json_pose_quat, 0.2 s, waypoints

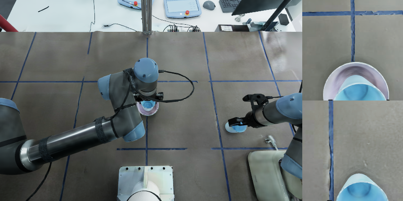R 312 -459 83, 0 -1 -100, -1 -100 1, 88. L 430 -11 99, 0 0 -100, -2 -100 0, 76. Camera 184 -22 786, 35 -1 -94, -1 -100 0
{"right": {"position": [0.312, -0.459, 0.083], "rotation": [0.003, 1.000, -0.007, 0.001], "gripper": 0.088}, "left": {"position": [0.430, -0.011, 0.099], "rotation": [0.001, -1.000, 0.008, -0.002], "gripper": 0.076}}

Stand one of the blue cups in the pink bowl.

{"right": {"position": [0.312, -0.458, 0.074], "rotation": [0.000, 1.000, -0.007, 0.001], "gripper": 0.048}, "left": {"position": [0.428, -0.010, 0.089], "gripper": 0.088}}
